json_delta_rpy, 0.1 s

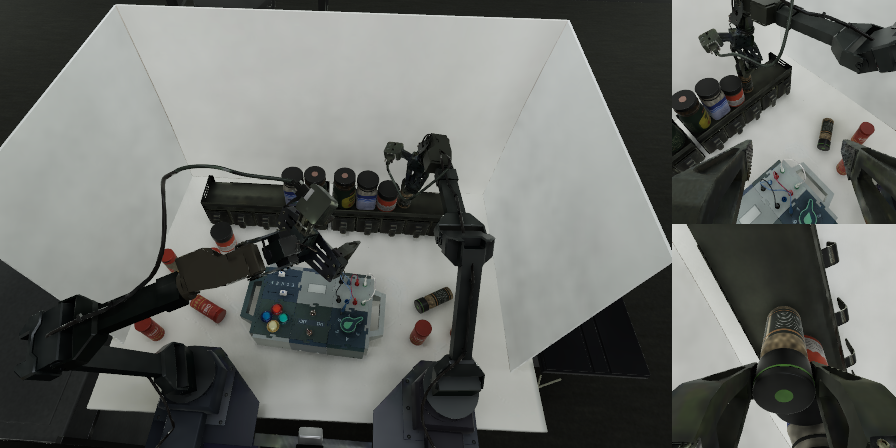R 566 -231 187, 8 19 -98, -94 34 -1, 40. L 206 -39 490, 58 -62 -53, -73 -68 0, 66. Camera -161 -48 1096, 54 3 -84, 5 -100 0

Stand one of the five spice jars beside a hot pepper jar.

{"right": {"position": {"x": 0.2, "y": 0.2, "z": -0.3}, "rotation": {"roll": 0.0, "pitch": 0.2, "yaw": 0.1}, "grip": 0.80}, "left": {"grip": 1.00}}
